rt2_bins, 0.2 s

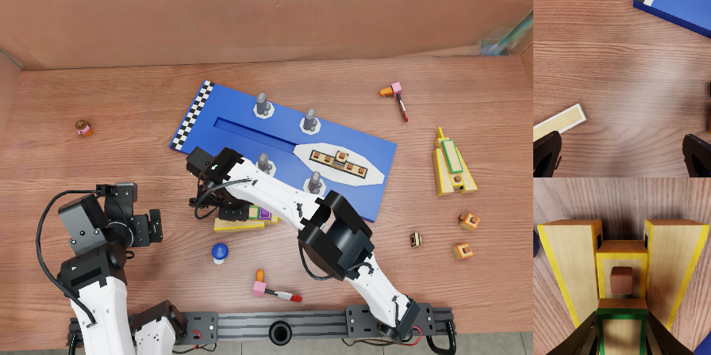R 268 96 58, -5 -3 -100, 99 -12 -5, 31. L 233 309 167, 57 1 -82, 1 -100 -1, 89. Camera 32 32 909, 36 -1 -93, -4 -100 0

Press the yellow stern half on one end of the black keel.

0 127 113 152 129 126 125 207 128 128 128 128 128 128 11
